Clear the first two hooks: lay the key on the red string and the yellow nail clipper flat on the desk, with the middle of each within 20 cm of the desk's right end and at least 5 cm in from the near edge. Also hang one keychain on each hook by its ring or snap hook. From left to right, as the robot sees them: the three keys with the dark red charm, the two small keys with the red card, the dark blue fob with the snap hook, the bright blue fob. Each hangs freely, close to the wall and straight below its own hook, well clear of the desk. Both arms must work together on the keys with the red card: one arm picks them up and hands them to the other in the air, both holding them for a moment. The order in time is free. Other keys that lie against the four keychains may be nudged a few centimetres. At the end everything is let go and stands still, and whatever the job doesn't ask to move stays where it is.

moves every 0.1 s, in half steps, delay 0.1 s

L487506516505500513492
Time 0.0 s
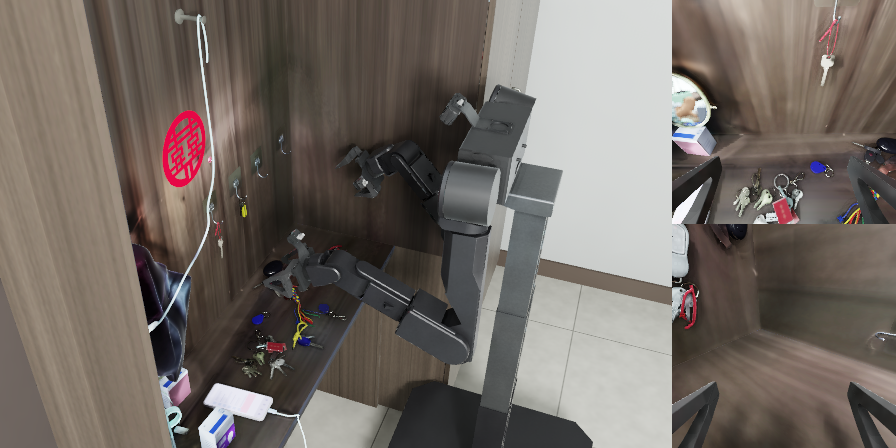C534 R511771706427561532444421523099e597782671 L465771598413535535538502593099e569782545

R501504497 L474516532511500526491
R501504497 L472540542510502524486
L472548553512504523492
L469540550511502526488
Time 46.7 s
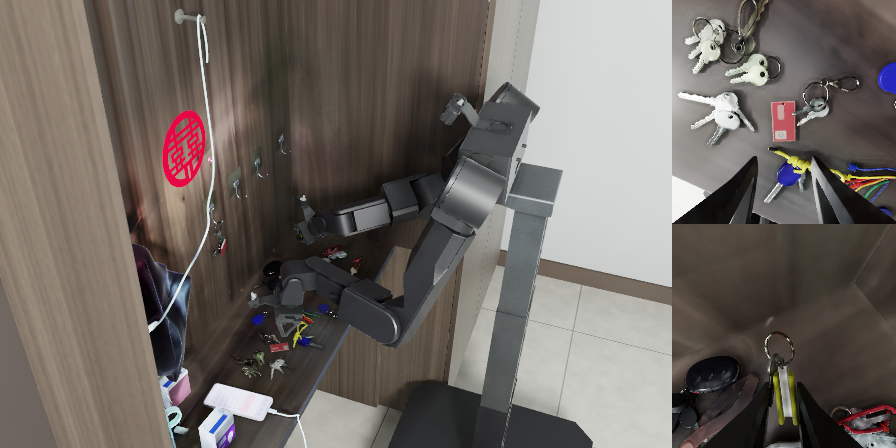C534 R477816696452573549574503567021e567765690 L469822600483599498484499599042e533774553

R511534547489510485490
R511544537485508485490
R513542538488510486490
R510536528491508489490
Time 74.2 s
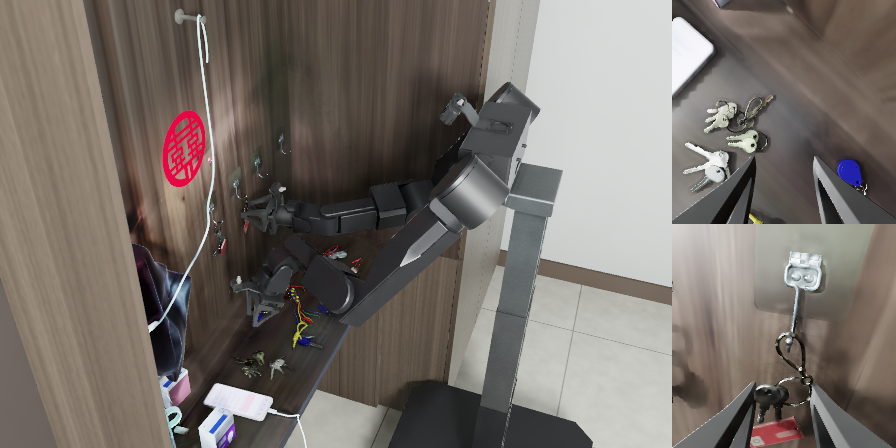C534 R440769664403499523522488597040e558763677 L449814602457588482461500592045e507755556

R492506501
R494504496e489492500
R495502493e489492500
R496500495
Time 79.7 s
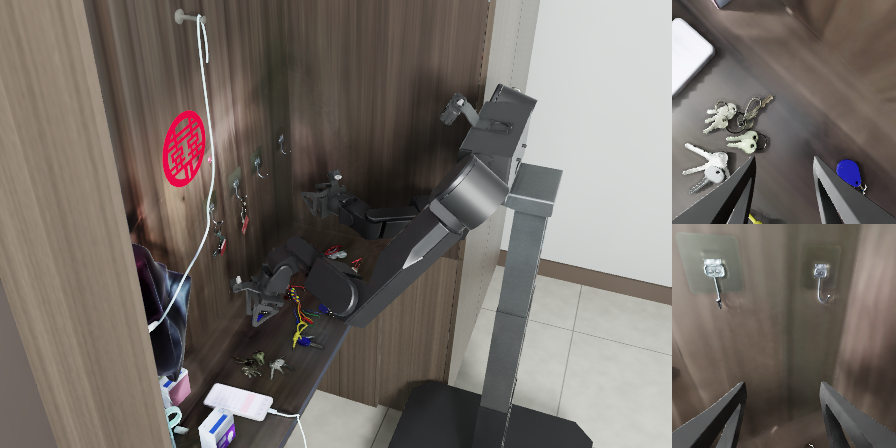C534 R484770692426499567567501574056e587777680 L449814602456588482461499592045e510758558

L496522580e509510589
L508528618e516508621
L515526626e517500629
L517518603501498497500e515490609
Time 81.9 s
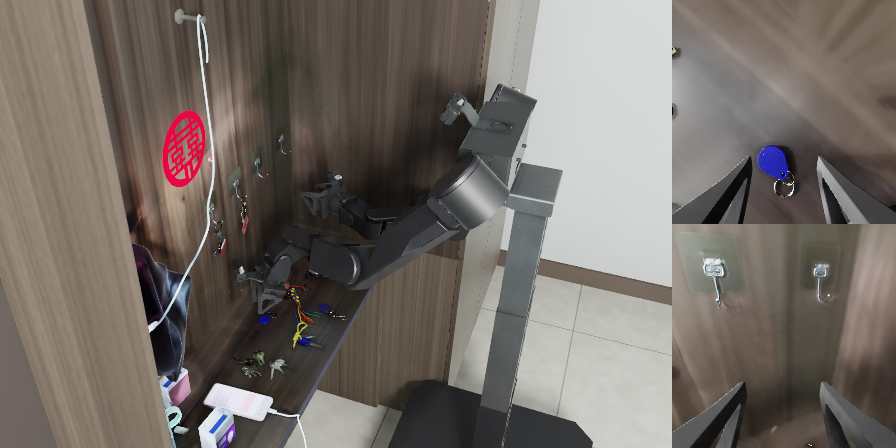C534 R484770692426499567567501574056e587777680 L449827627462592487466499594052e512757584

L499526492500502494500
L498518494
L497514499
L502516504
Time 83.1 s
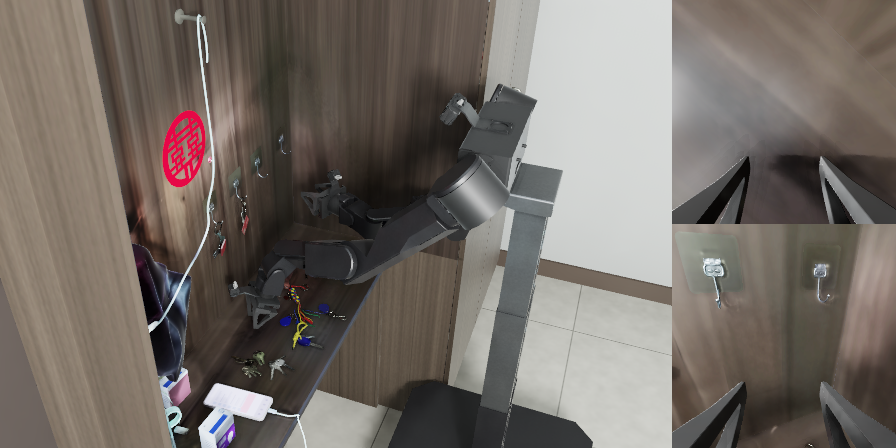C534 R484770692426499567567501574056e587777680 L447834623464592486466501594054e510754586

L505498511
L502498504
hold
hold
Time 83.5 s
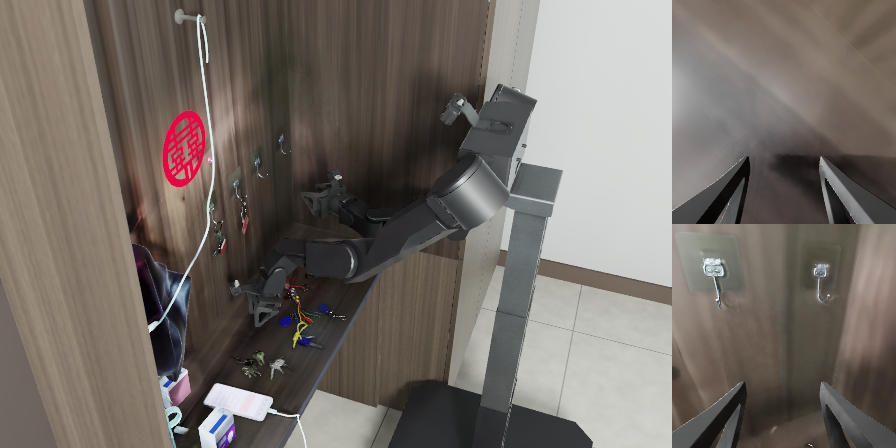C534 R484770692426499567567501574056e587777680 L447834624464592487466500594054e510754586

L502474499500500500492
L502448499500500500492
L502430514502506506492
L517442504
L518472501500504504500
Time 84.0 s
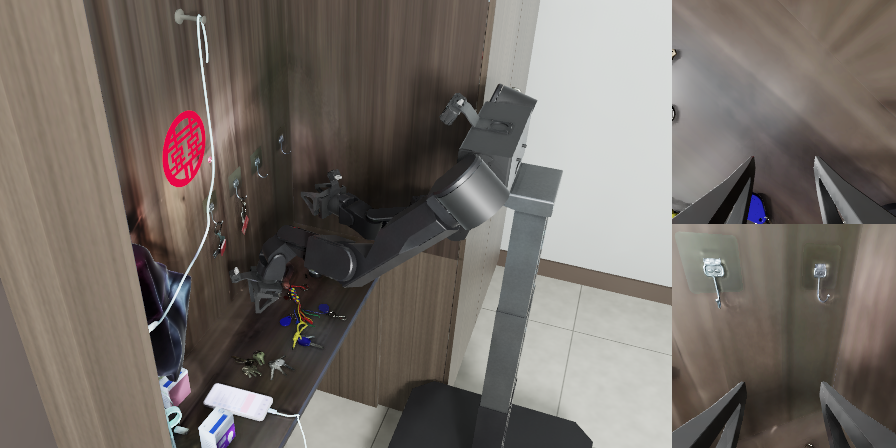C534 R484770692426499567567501574056e587777680 L449824627467593488465500594046e510755584

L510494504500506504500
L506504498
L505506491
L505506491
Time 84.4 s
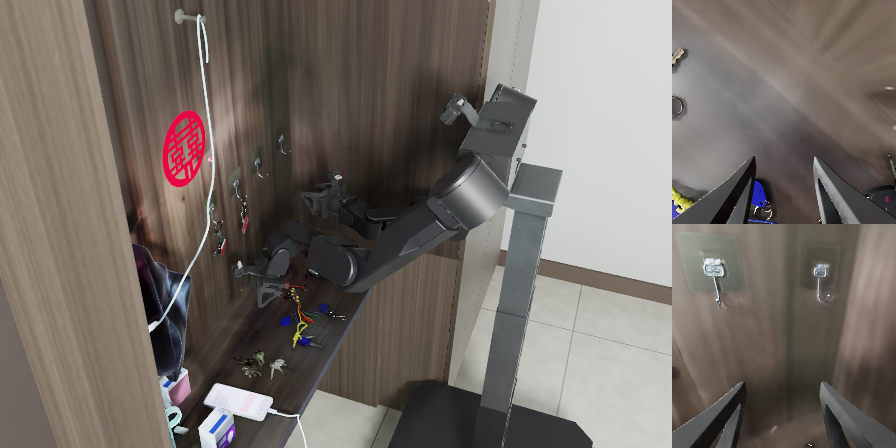C534 R484770692426499567567501574056e587777680 L450821628465593489466498594045e510756582

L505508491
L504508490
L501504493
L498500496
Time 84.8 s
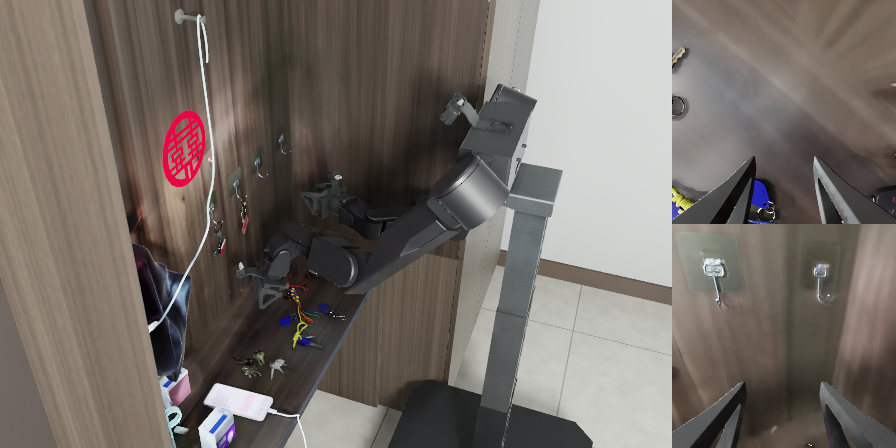C534 R484770692426499567567501574056e587777680 L451822627465593488467499594045e511756581

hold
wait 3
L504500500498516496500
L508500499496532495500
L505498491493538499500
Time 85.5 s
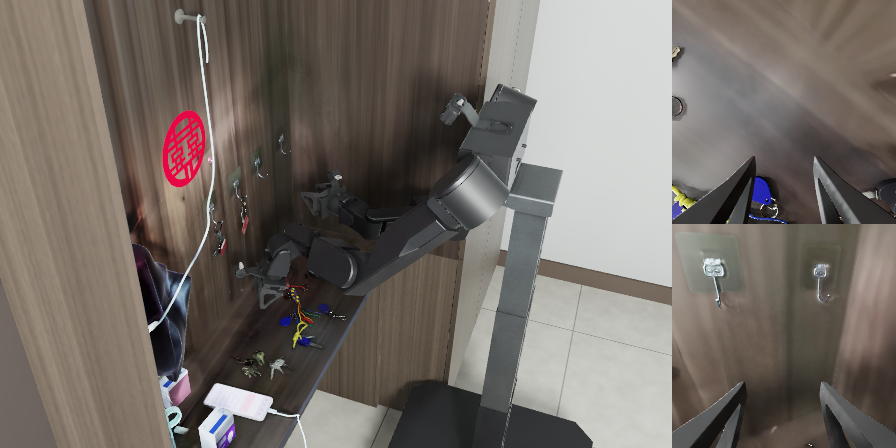C534 R484770692426499567567501574056e587777680 L452821628466594491477501597045e509756578

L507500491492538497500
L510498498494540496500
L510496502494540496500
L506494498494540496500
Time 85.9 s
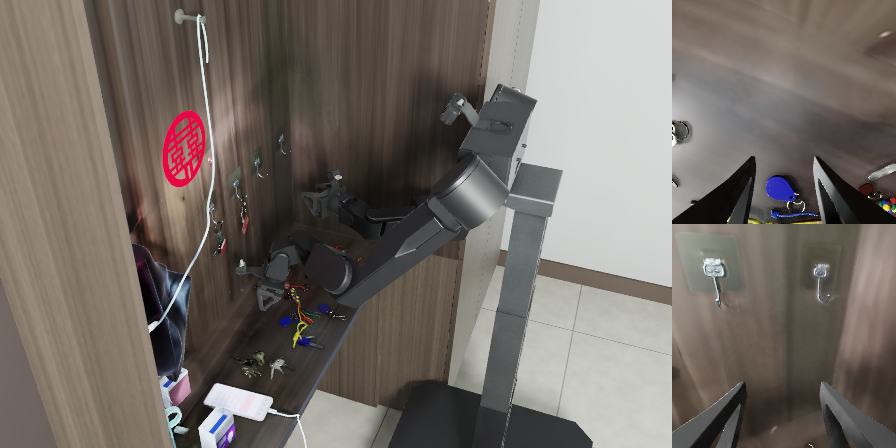C534 R484770692426499567567501574056e587777680 L454822627467594495502505600045e507755571

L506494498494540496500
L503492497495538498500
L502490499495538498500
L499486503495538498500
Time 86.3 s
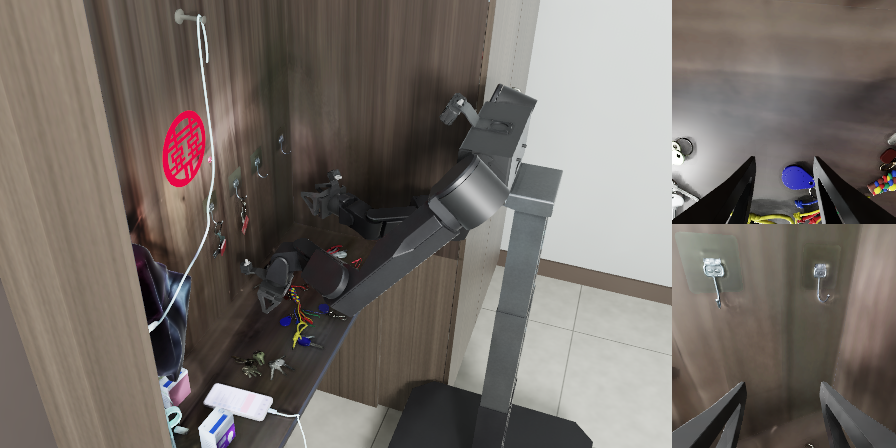C534 R484770692426499567567501574056e587777680 L458824625472596500530509595045e504752564

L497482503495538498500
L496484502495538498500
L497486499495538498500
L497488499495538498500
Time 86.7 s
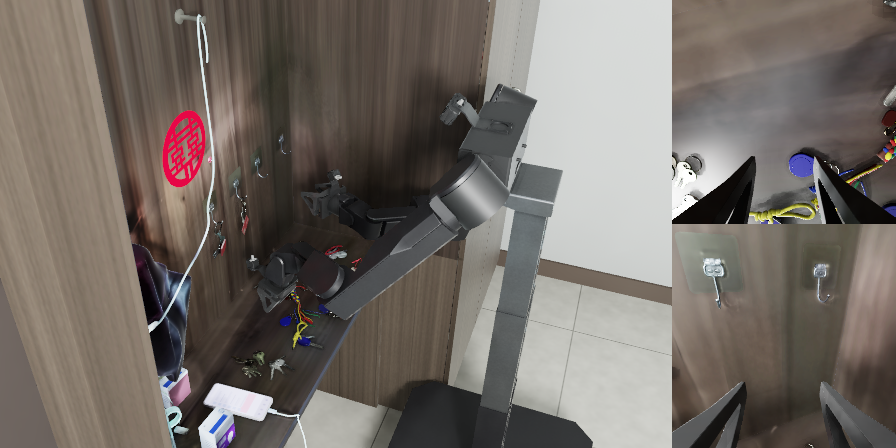C534 R484770692426499567567501574056e587777680 L460824626476597504556511582045e501749559

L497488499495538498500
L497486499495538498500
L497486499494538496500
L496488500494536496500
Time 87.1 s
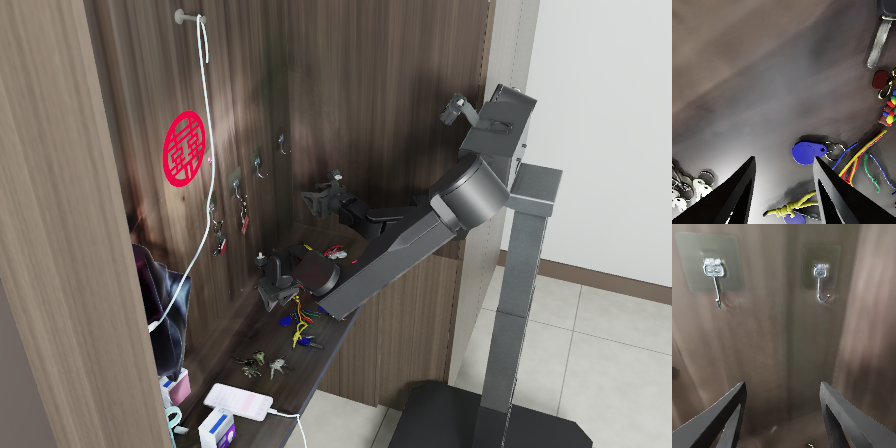C534 R484770692426499567567501574056e587777680 L462823625481598506578511562045e499745556

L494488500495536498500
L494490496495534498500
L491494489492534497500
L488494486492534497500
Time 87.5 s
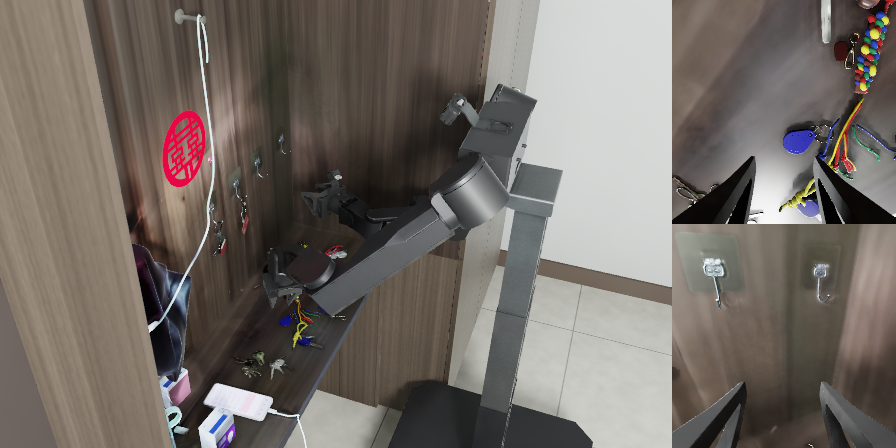C534 R484770692426499567567501574056e587777680 L466823626488599508593509536045e496740556

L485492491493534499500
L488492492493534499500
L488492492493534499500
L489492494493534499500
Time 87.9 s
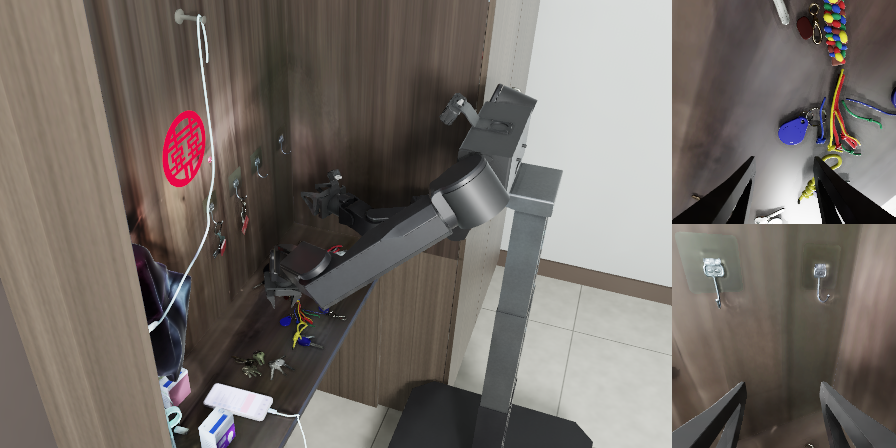C534 R484770692426499567567501574056e587777680 L468823625493600507599506508045e493736558

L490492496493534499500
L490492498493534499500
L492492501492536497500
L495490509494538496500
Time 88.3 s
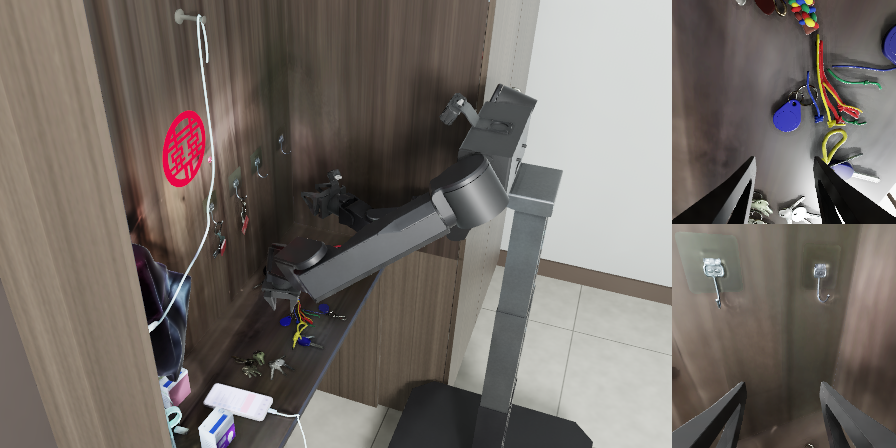C534 R484770692426499567567501574056e587777680 L469823621498600503598502481045e491731560

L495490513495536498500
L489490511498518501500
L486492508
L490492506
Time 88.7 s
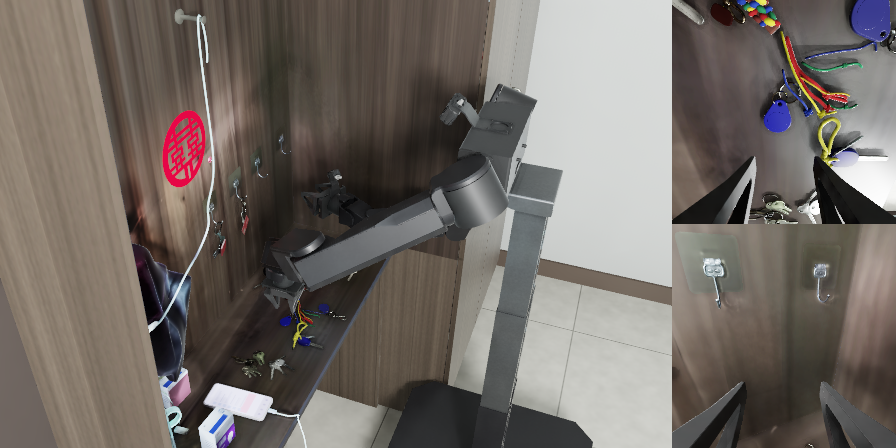C534 R484770692426499567567501574056e587777680 L470823622501600500592499461045e489728565

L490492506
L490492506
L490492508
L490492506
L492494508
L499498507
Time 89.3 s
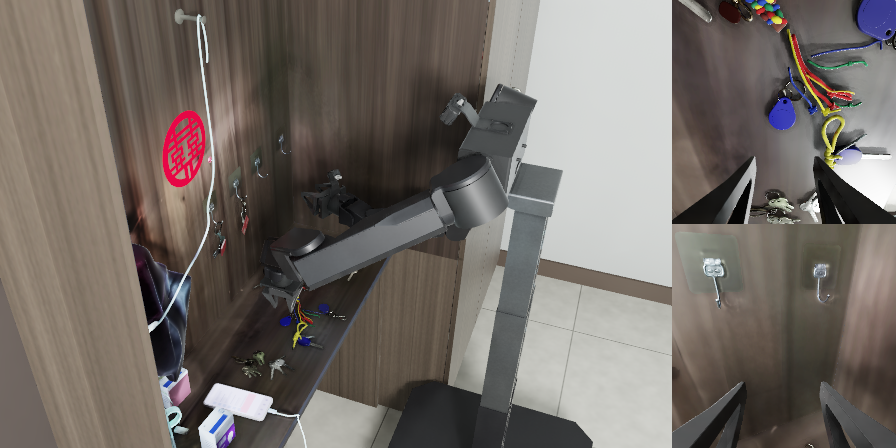C534 R484770692426499567567501574056e587777680 L468822622500600500593500462045e489728565

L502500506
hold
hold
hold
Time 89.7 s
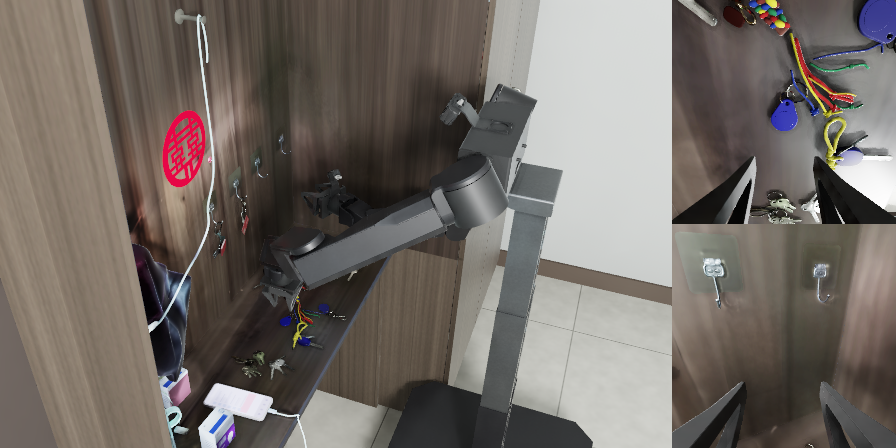C534 R484770692426499567567501574056e587777680 L468822623500600500592500462045e489728566

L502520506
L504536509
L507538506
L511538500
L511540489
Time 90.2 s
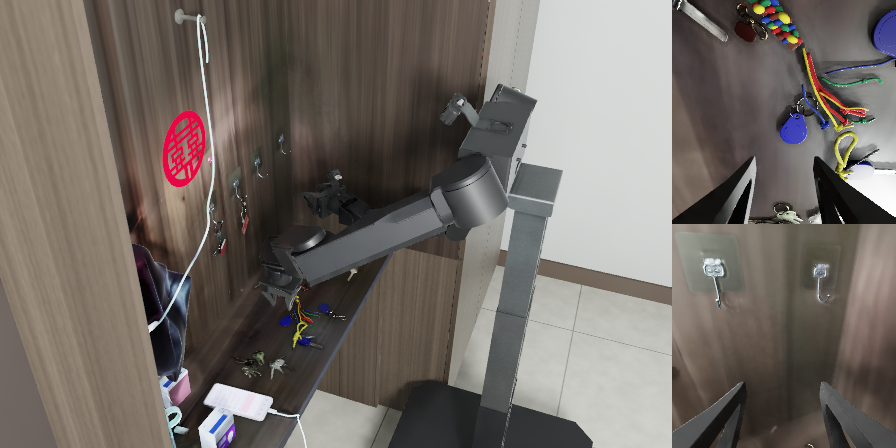C534 R484770692426499567567501574056e587777680 L467825626499600502592502462045e490729570

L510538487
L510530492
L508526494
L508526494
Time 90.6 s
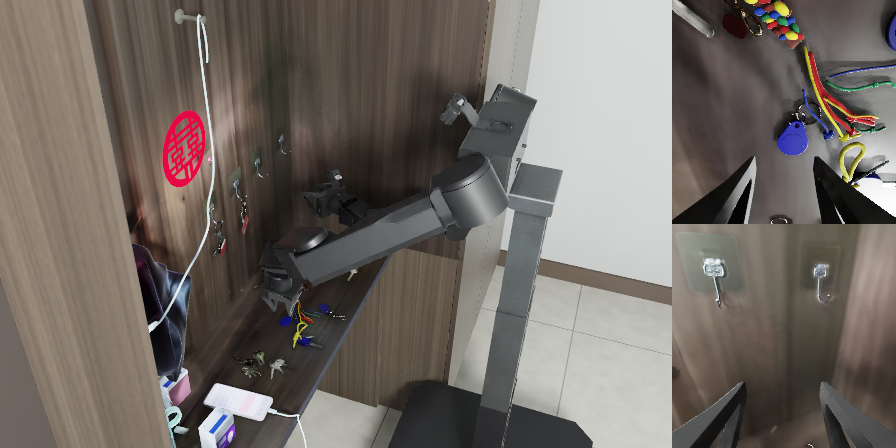C534 R484770692426499567567501574056e587777680 L467829626499600502593502462045e491731573

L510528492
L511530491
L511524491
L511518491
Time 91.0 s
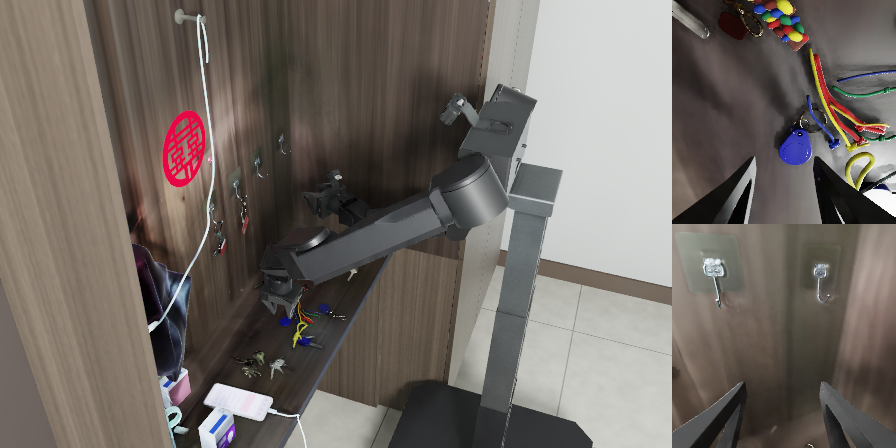C534 R484770692426499567567501574056e587777680 L467832626499600502593502462045e492732575

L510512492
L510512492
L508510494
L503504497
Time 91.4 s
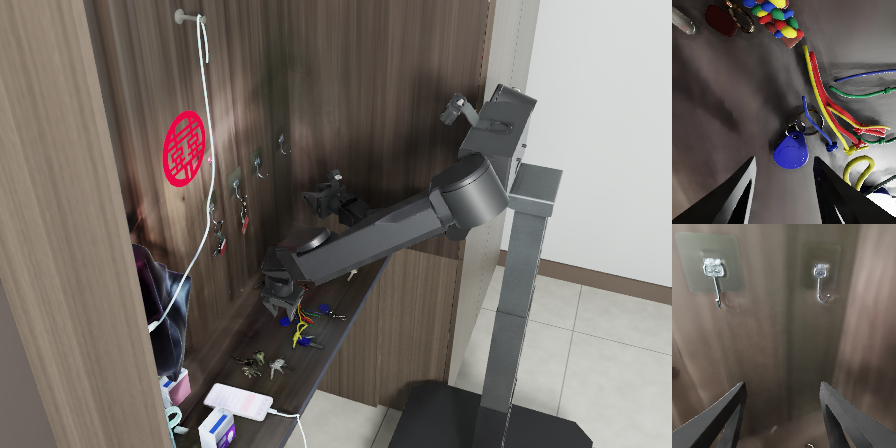C534 R484770692426499567567501574056e587777680 L468834625500600501593501462045e492733576

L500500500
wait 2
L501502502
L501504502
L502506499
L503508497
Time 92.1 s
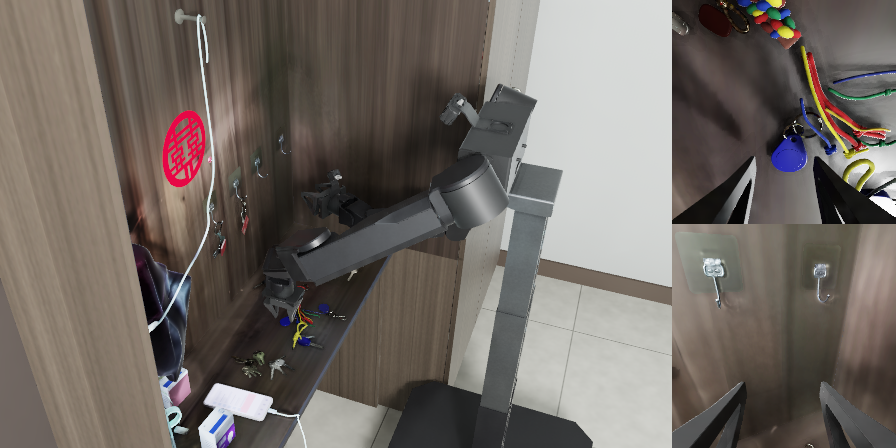C534 R484770692426499567567501574056e587777680 L468834625499600501593501462045e493733576

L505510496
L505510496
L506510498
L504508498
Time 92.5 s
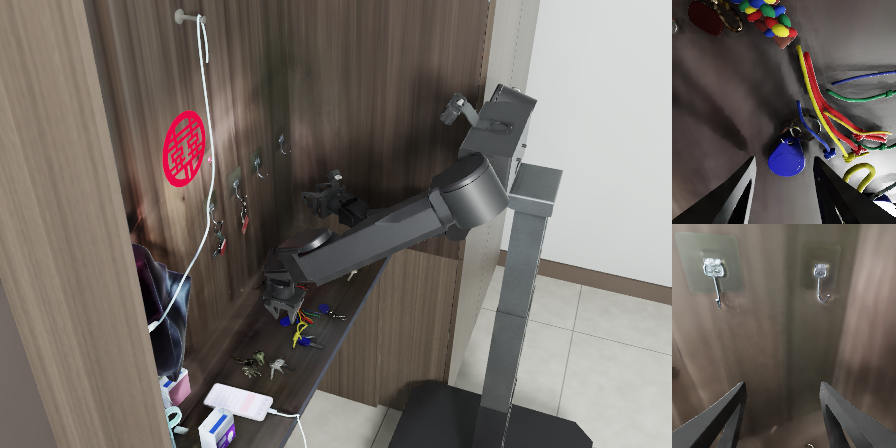C534 R484770692426499567567501574056e587777680 L469835625500600501593501462045e493734576

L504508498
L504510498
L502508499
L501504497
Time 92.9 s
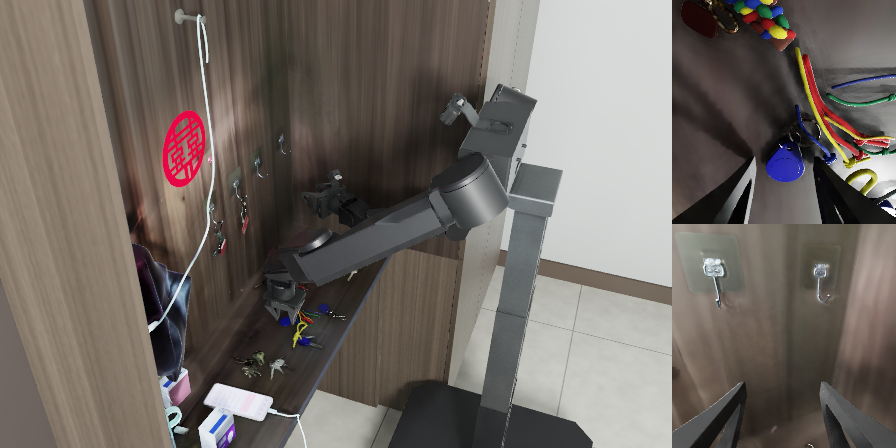C534 R484770692426499567567501574056e587777680 L469836625500600501592501462045e493735577

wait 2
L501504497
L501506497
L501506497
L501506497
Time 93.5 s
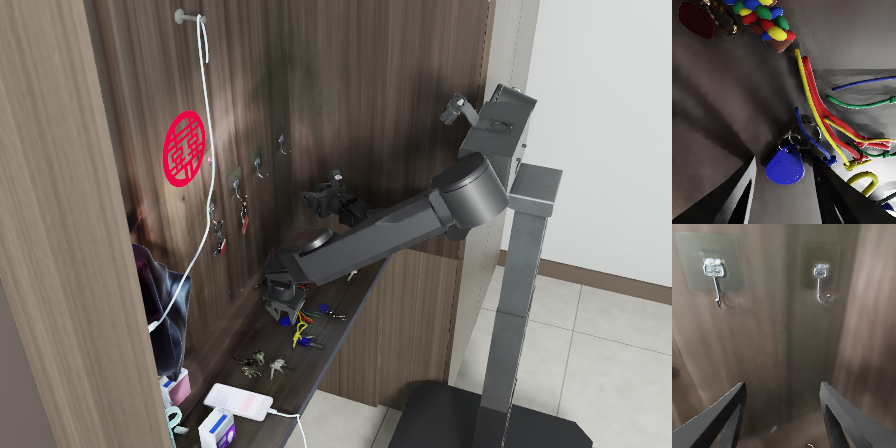C534 R484770692426499567567501574056e587777680 L469837625500600501592501462045e494735577

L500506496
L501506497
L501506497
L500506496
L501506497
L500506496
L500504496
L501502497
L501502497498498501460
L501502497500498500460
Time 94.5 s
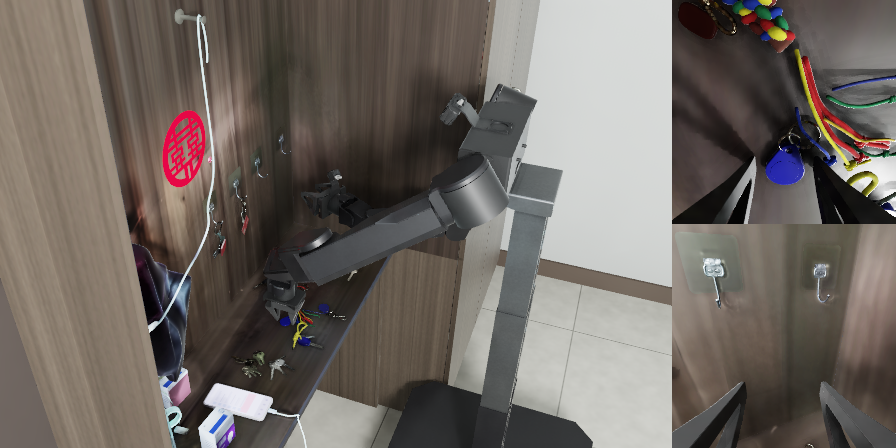C534 R484770692426499567567501574056e587777680 L469837625500600501592500462038e494735578

L500502500500498500468
L501502497500498500472
L501502497500498500472
L501502497499500498472
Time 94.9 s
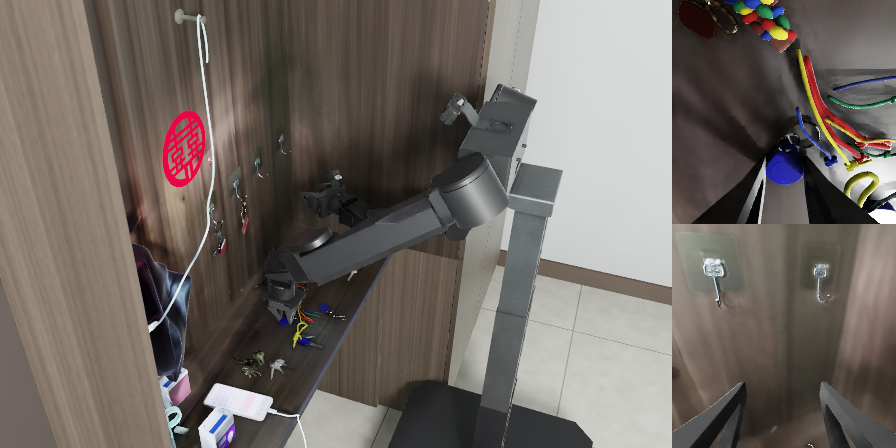C534 R484770692426499567567501574056e587777680 L469837625499600501593501462029e494735578

L504502498
L500502496
hold
hold
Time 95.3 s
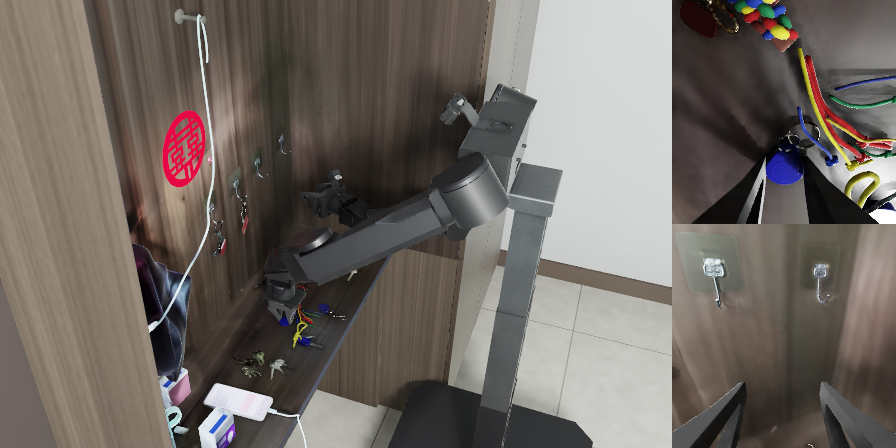C534 R484770692426499567567501574056e588777680 L469837625499600501593501462029e494735578

hold
L501502497
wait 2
R503492481512494508500 L484500494
R505486465525490518500 L469496487
R509496455527488517500 L461474484
R510508450525486513500 L462452481
R507508454522486512496 L481428497505504502490
